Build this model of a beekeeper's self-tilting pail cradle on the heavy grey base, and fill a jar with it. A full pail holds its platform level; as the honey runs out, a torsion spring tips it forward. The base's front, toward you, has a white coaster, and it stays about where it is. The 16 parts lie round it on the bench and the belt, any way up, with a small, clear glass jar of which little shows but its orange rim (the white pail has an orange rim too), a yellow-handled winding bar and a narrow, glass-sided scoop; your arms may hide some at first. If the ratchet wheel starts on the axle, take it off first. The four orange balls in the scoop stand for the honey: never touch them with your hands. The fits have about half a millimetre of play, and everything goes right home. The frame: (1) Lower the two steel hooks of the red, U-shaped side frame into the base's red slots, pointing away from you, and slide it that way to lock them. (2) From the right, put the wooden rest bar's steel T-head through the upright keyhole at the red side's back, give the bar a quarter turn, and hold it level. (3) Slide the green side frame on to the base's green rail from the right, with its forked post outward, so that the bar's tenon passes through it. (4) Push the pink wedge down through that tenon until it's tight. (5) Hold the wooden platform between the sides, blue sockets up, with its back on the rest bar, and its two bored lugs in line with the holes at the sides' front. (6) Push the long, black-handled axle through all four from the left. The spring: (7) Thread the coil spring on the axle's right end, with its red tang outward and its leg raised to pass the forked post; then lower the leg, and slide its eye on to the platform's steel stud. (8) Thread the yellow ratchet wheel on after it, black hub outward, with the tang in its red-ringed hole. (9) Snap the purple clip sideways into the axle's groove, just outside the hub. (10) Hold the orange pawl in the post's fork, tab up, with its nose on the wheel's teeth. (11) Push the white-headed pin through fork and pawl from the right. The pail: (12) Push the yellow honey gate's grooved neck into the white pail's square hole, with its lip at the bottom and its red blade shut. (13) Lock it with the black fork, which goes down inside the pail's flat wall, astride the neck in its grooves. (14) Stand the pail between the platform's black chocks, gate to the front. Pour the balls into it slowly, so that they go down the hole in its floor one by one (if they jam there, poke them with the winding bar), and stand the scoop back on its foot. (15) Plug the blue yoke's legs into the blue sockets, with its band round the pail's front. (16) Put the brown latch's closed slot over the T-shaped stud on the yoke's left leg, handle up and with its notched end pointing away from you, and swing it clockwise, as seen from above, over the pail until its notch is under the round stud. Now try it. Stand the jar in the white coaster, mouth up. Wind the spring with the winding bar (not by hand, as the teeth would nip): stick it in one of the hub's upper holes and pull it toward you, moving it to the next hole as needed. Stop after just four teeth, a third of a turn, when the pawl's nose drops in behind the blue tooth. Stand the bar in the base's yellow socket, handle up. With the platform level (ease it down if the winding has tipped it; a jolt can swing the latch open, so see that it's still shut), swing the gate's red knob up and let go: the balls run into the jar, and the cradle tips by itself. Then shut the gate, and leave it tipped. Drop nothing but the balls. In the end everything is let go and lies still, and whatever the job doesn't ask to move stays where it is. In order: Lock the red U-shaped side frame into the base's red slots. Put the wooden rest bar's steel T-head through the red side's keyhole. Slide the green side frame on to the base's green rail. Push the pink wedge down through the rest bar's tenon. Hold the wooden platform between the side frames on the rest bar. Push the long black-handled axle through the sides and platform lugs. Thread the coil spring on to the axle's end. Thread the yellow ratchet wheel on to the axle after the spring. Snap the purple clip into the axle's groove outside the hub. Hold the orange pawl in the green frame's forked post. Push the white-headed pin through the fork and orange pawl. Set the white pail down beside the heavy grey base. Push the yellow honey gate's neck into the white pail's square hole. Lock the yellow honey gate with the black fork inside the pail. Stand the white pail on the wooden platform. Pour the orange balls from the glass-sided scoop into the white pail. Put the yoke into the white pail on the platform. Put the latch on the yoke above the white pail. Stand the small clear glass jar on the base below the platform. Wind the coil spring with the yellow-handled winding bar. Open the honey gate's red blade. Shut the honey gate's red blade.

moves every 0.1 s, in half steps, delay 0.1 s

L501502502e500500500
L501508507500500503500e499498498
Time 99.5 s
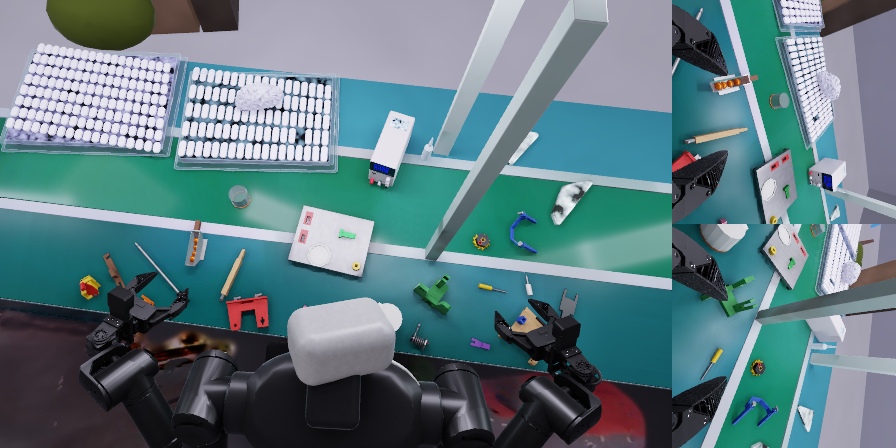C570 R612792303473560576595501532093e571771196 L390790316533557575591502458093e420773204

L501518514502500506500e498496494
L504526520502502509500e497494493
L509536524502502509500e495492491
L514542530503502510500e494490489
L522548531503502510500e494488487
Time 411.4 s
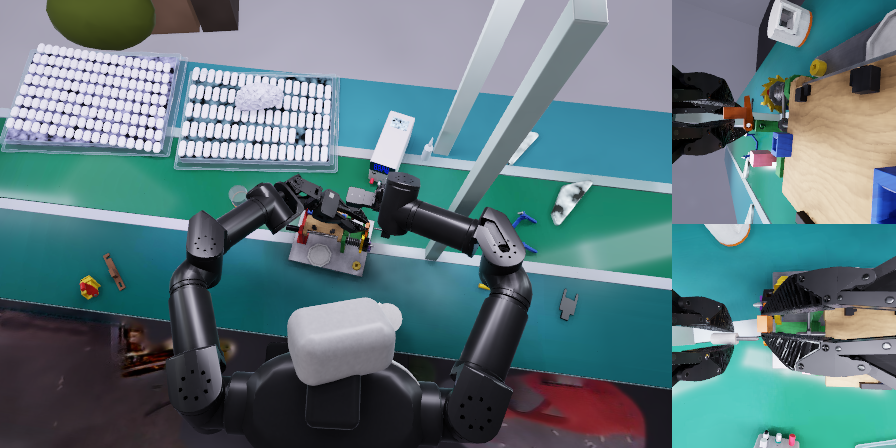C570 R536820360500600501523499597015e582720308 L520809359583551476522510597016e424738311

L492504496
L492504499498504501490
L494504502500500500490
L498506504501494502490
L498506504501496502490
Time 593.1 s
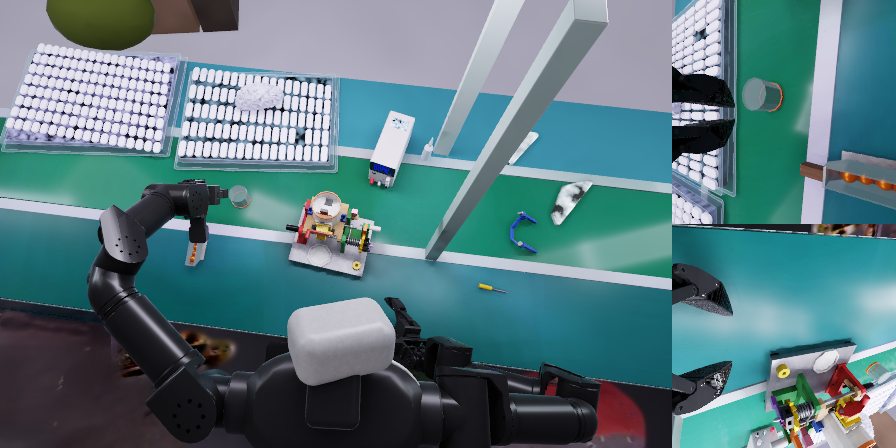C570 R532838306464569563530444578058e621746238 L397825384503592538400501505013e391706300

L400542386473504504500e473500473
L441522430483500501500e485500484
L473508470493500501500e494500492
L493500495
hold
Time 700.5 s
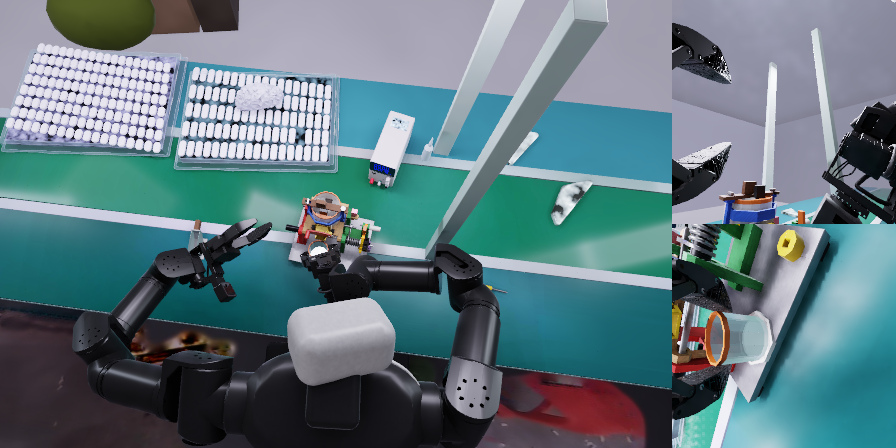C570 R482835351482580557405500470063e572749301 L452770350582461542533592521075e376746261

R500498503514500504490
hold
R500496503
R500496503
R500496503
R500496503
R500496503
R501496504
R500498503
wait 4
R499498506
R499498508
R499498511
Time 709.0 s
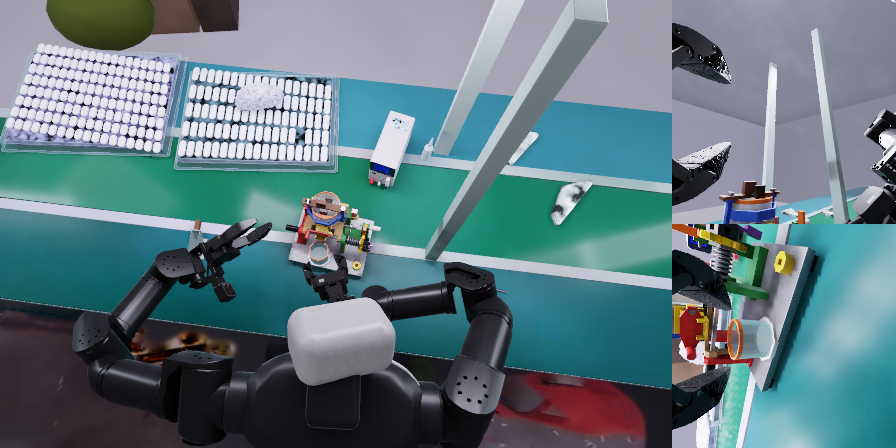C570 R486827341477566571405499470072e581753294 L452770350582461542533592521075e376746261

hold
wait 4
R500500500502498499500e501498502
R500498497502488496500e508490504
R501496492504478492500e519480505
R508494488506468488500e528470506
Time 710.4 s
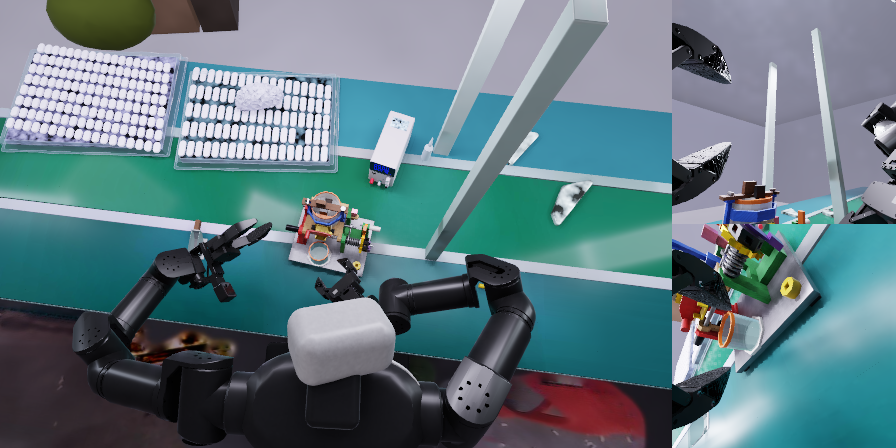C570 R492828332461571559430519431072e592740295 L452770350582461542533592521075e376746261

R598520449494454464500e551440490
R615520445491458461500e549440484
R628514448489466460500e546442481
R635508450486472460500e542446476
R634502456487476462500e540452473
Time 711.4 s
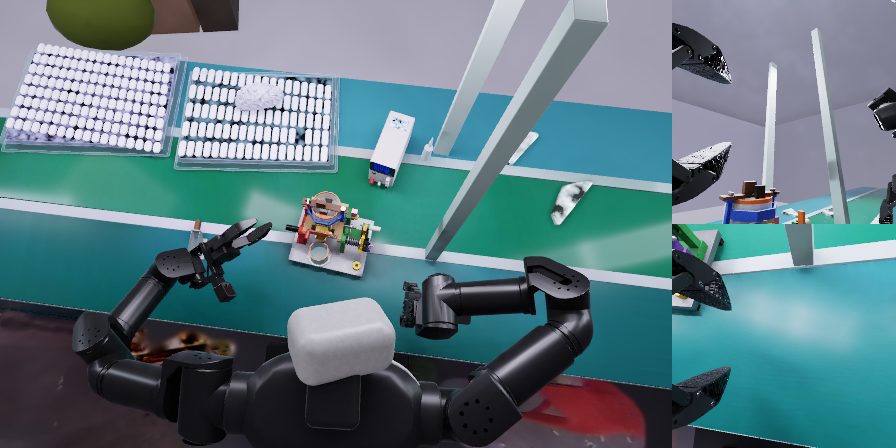C570 R550833308493597525490524403072e612717286 L452770350582461542533592521075e376746261

R513496494e505494493
hold
hold
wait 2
R511508504499502496500e497502505
R544526513493502485500e489502514
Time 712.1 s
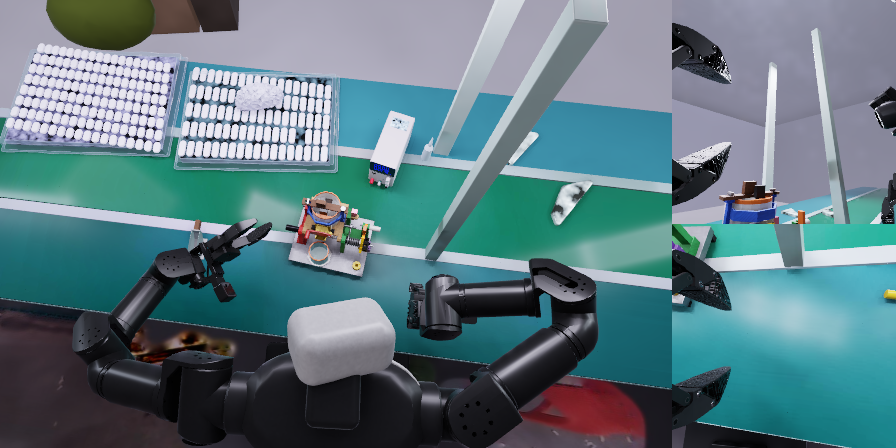C570 R554833306496597523491523403072e612716286 L452770350582461542533592521075e376746261

R586546530486504473500e479502525
R629552545481508464500e471500534
R657544551480512457500e463500537
R670524558482516453500e459500541
R663504558484518454500e457500540
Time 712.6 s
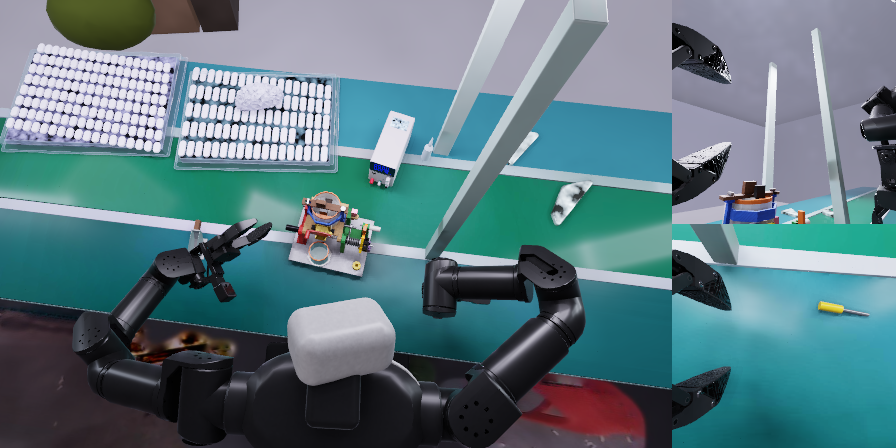C570 R586843315528596505489509401072e606716293 L452770350582461542533592521075e376746261

R645486555487518459500e459500536
R612476546492516468500e467500526
R568480530496512480500e478502518
R527492514501504492500e489502509
R504498505
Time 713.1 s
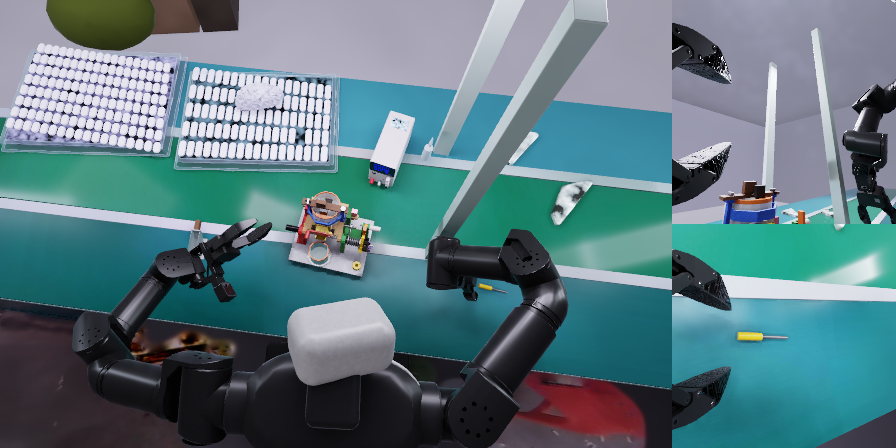C570 R610839324550587494479506402072e599716298 L452770350582461542533592521075e376746261

hold
R497500503
R496502501
R496502501
R496502501
R496502501
R496502501
R496502501
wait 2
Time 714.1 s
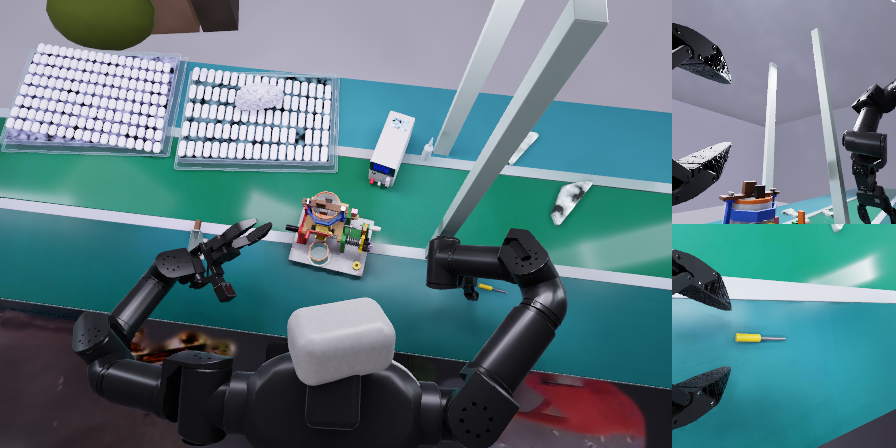C570 R610839324550586494479506402072e599717299 L452770350582461542533592521075e376746261

hold
hold
R506510501499504498460
R511520501499506498460
R514526499500506497462
R512520498500504497481
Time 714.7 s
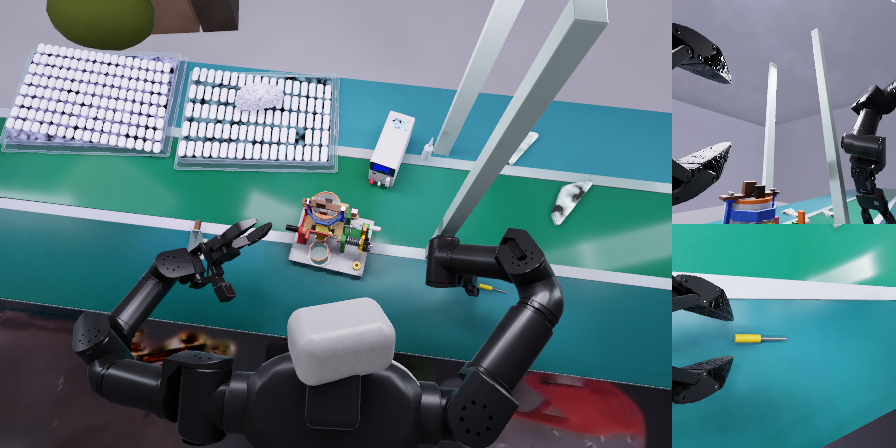C570 R611842325550586493477506403040e598718299 L452770350582461542533592521075e376746261

R510520497499502498492
R513522497
R517524496
R516520495
R512514496
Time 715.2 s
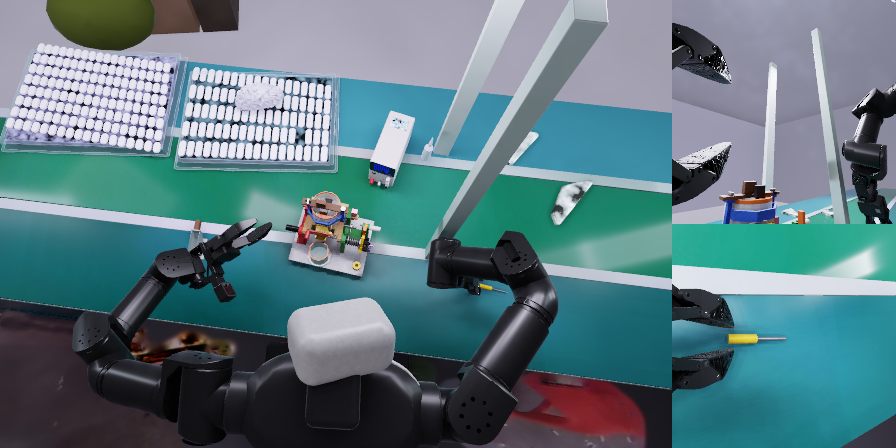C570 R613847324551586492476506403027e597722299 L452770350582461542533592521075e376746261

R510512497e495500504
R507508497500500500473e495498504
R507500499500500500473
R506498501500500500482
R504498499500500500488
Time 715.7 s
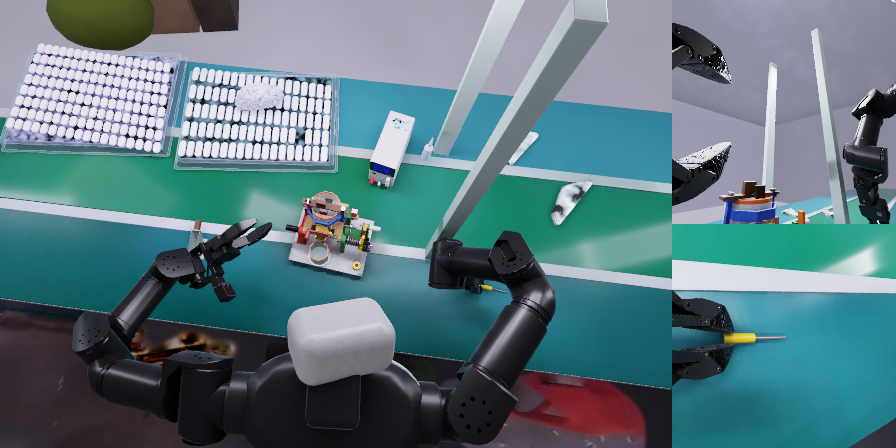C570 R615849324550586492476506403013e596723300 L452770350582461542533592521075e376746261

R504500499500500500488
R504500499500500500488
R503488497
R503476497
R504468499
R504466499
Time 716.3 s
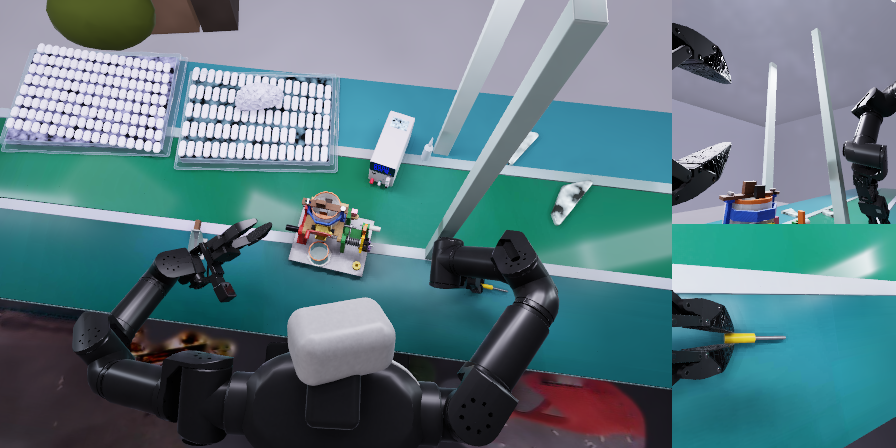C570 R614847324550586493476506403013e597721299 L452770350582461542533592521075e376746261

R505468496
R505468496
R505472496
R503484497
R505494496
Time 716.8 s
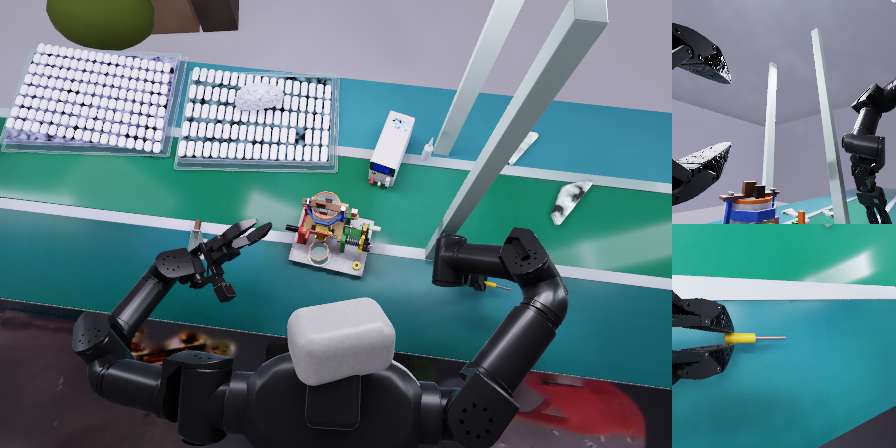C570 R615840325550586493476506403013e599715299 L452770350582461542533592521075e376746261

R505498493
R505498496
R505498496
R505498496
R505498496
R505498496
R505498496
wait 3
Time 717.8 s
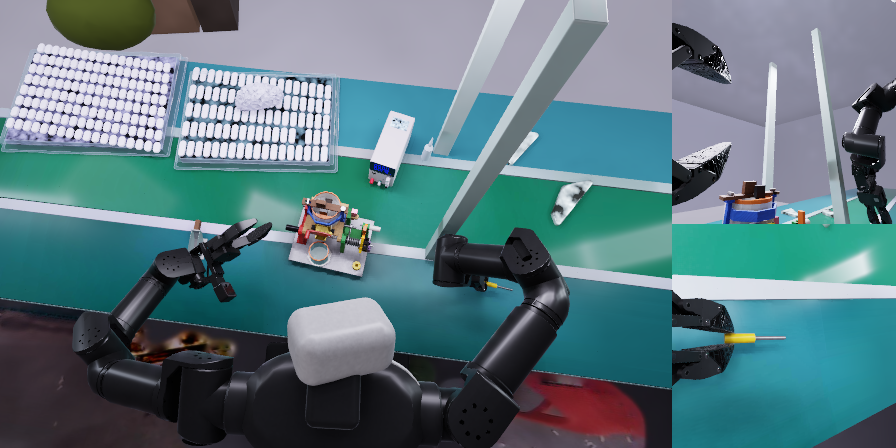C570 R615839324550586492476506403013e601714298 L452770350582461542533592521075e376746261

hold
R500498497501502502490e505496496
R498492488506506511490e525476483
R487484477515512521490e550452460
R469474468524520532490e568438435
R434466466531526545490e579436410
R396454471537534552490e580446389
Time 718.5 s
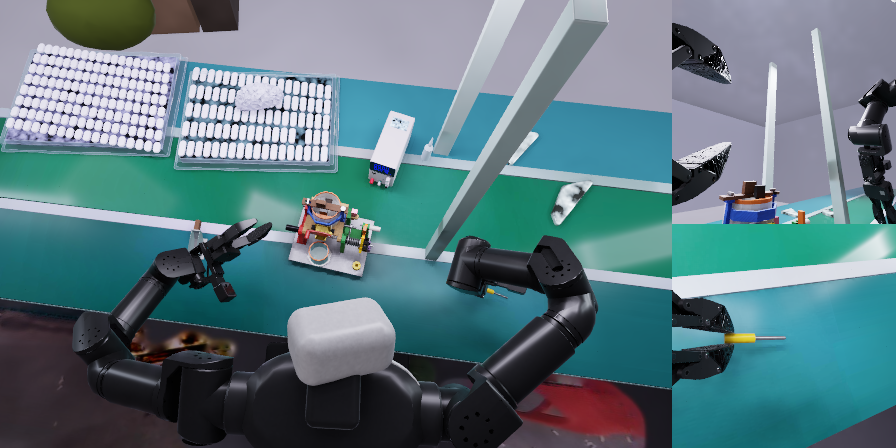C570 R608835318529596501461513409013e612706285 L452770350582461542533592521075e376746261

R357442482541540557490e572466380
R332426499542542558490e561490378
R331414511538542557490e548512387
R346408516533538550490e534526405
R379420516524528540490e522528431
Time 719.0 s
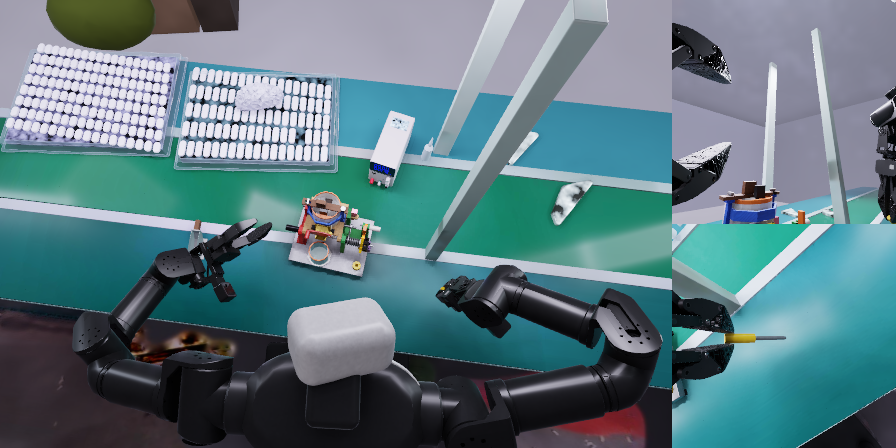C570 R573819316490595529427513433013e626701261 L452770350582461542533592521075e376746261

R425446509514516524490e511520460
R471476505506506511490e505508483
R494494502
hold
hold
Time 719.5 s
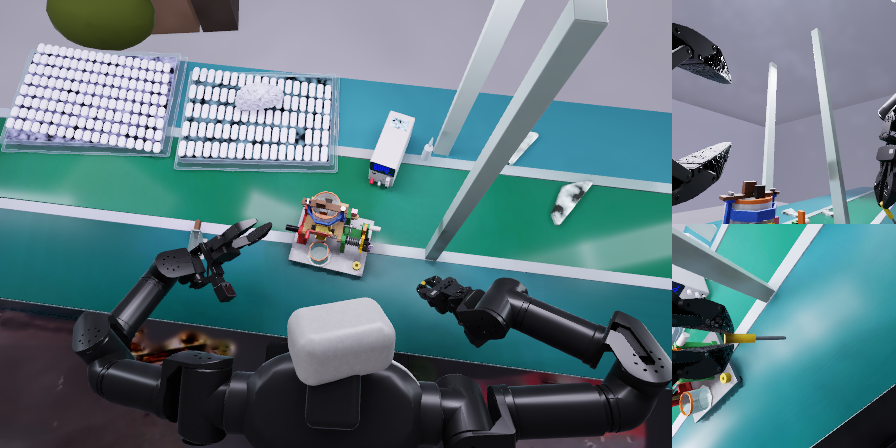C570 R560810318479590539419507442013e628704253 L452770350582461542533592521075e376746261

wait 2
R499498506500502500490e496490511
R495496519497508503490e493476529
R491492540495514507490e482458554
R483486568494518512490e471446575
R468482590496522514490e456444595
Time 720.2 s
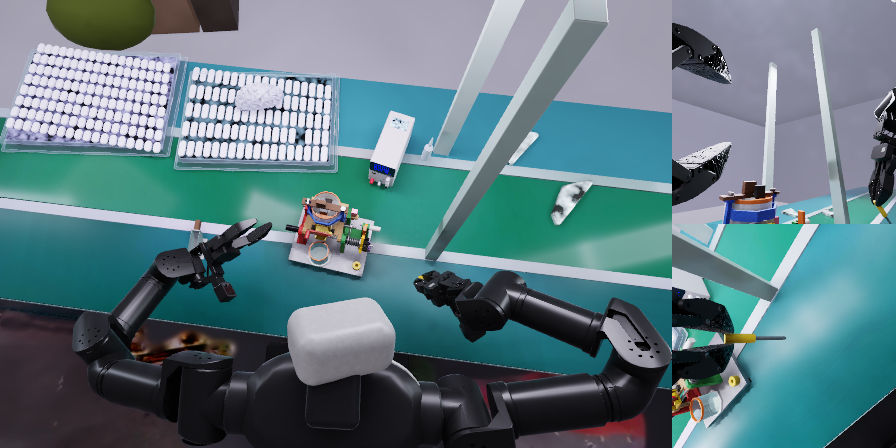C570 R557809323477590538415501448013e625700260 L452770350582461542533592521075e376746261

R445478614500524516490e439450609
R420478624502524519490e425462614
R401478626504524520490e416476612
R391482616504522520490e412490602
R392486598505520519490e419500584
